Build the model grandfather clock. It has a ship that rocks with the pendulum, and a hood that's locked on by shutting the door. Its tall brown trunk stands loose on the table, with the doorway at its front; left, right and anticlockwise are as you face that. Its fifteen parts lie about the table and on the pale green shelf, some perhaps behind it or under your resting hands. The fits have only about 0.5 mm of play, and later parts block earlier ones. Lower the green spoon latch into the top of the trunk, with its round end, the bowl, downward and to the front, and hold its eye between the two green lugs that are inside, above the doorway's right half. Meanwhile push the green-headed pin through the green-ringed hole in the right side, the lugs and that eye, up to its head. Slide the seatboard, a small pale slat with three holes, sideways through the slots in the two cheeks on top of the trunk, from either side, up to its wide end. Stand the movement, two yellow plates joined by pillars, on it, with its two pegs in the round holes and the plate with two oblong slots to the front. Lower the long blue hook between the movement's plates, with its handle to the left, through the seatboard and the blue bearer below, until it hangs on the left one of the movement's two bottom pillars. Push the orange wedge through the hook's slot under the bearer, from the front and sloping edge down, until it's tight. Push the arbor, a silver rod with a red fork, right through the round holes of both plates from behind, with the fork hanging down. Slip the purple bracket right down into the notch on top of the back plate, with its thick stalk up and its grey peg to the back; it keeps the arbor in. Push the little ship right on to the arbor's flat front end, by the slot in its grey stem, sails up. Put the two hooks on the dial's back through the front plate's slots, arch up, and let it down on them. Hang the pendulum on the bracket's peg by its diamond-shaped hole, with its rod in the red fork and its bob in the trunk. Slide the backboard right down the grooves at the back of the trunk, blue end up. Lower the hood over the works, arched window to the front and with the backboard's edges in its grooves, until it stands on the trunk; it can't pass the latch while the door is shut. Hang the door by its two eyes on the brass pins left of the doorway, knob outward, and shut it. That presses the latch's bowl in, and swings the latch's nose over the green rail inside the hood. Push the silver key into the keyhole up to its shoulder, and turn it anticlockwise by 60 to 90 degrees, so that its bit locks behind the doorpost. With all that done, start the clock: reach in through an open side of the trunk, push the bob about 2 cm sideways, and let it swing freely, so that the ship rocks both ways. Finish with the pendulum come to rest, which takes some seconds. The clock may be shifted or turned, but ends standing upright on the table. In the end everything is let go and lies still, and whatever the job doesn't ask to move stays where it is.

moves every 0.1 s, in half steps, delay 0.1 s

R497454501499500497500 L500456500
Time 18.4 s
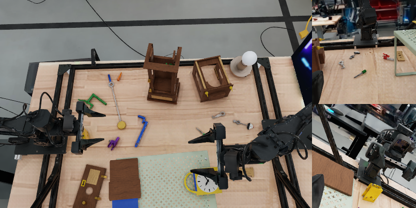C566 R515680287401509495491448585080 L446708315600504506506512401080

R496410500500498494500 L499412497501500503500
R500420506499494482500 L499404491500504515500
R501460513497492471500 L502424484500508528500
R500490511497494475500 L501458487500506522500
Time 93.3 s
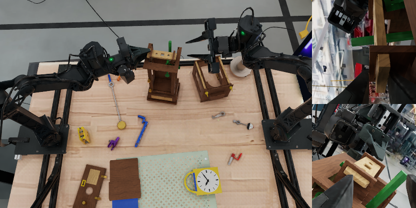C566 R517674376401498484488445583038 L485683382593494536504600508013

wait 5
L479500494
L460500486
L442502479497498501500
L433504475495496502500
L440506478495496502500
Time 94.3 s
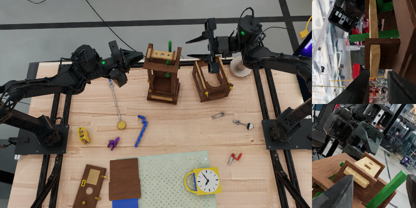C566 R517674376401498484488445583038 L475684377593496536502600505013

L455514478484488507540
L466522473475482509540
L466528473469478511540
L466532473471478514521
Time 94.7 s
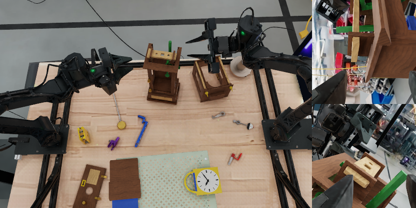C566 R517674376401498484488445583038 L468688372590505543497600493051

L467536474471480514509
L467538474469480513500
L467538474469480513500
L468536472469482513500
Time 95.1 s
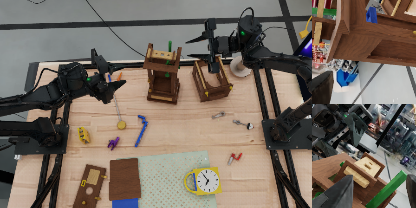C566 R517674376401498484488445583038 L460697364581527552488594469065

L468534472469480513500
L466534471471480514500
L463532470472478515500
L460530471472478515500
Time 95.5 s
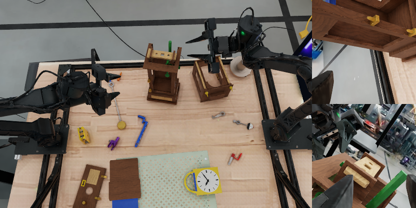C566 R517674376401498484488445583038 L453705357570547554484584448065

L456530469472476515500
L454530470474476515500
L453530468474476515500
L452532470472476515500
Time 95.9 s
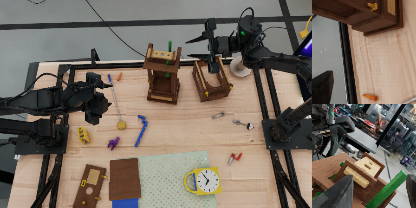C566 R517674376401498484488445583038 L443711349554564554485571431065

L454532469472478515500
L456532469472478515500
L459532468472478515500
L461532469471476514500
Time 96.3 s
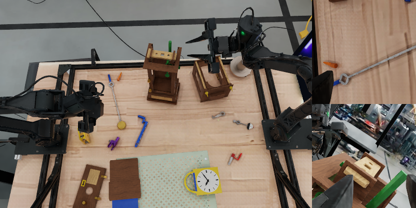C566 R517674376401498484488445583038 L434718341538579548490555417065

L458530470472476515500
L458528470472476515500
L458526470474476515500
L460528471474476515500
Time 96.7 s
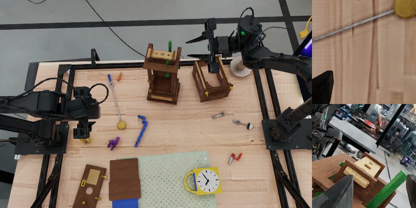C566 R517674376401498484488445583038 L425723334522591536499537407065

L460528471474476515500
L458528470474476515500
L475516481485486509500
L480514485486488507500
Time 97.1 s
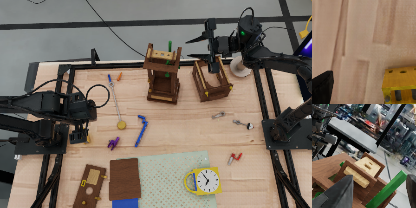C566 R517674376401498484488445583038 L418727327508597524511523403065

L479516483484488508500
L478518480482486508500
L487510488490490504500
L489508491492492503500
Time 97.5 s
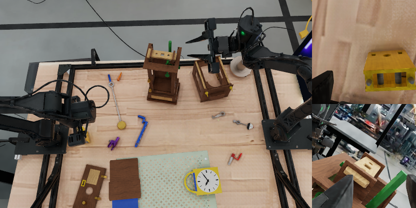C566 R517674376401498484488445583038 L415729324502599514517514402065

L489508491492492503500
L489508491492492503500
L492504493494494504500
L493504495495496502500
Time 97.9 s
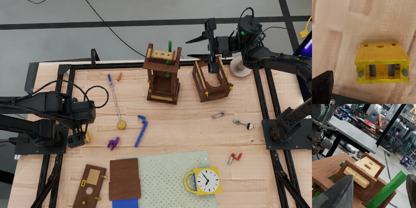C566 R517674376401498484488445583038 L413731322498600510521510403065

L493504495495496502500
L493504495495494502500
L495504496495494502500
L495504496
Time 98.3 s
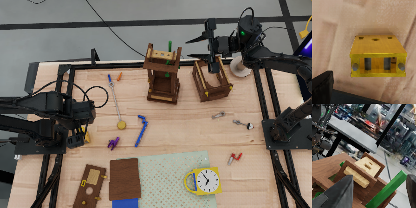C566 R517674376401498484488445583038 L411731321496600506523507403065

hold
hold
hold
hold
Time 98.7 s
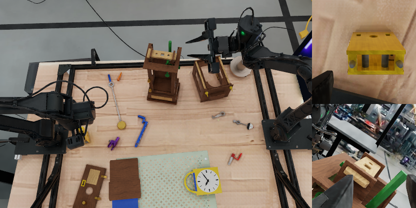C566 R517674376401498484488445583038 L411732320496600505524506403065

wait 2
L504498502497500512500
L506498500492500525500
L506498500494500521500
L504500500496500509500
hold
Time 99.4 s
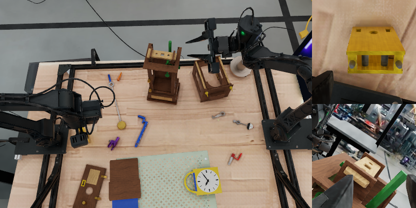C566 R517674376401498484488445583038 L412731320484599501524505403065

hold
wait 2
L498518499
L496532500
L496528500
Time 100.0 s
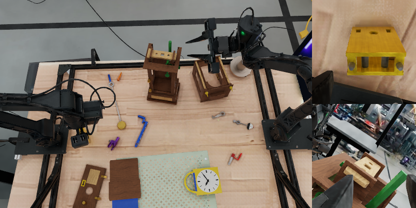C566 R517674376401498484488445583038 L412734320484599501524505403065

L498522499
L496522498
L496522500
L496514500
